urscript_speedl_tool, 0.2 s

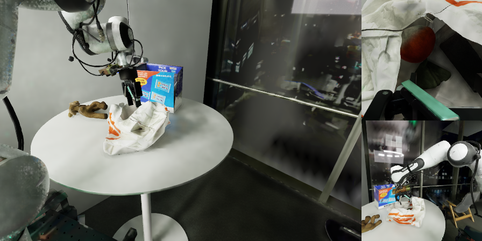R -187 331 798, 17 97 -18, -59 25 77, 79. Camera 460, 2 44 90, 100 -4 0

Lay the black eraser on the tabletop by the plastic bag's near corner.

speedl(in_tool([-0.031, 0.034, -0.033, -0.16, 0.11, -0.67]), a=5)
rq_move(26)
